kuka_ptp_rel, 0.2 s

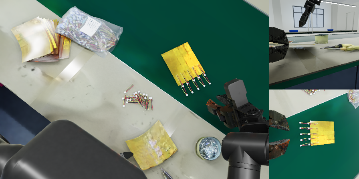R joints -20 -27 32 -88 12 43 51, 469 -149 108, 24 44 -87, 88 -48 0, 23. L joints 13 14 -75 -59 -57 37 54, 148 -23 42, 85 -48 -21, -18 11 -98, 1. Camera 155 -38 1164, 17 12 -98, 60 -80 0

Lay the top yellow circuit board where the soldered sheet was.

R: GRIP(24.1)
L: PTP_REL {A1 0.20, A2 1.29, A3 -0.50, A4 -3.29, A5 -0.72, A6 1.45, A7 -4.63}
L: GRIP(13.9)
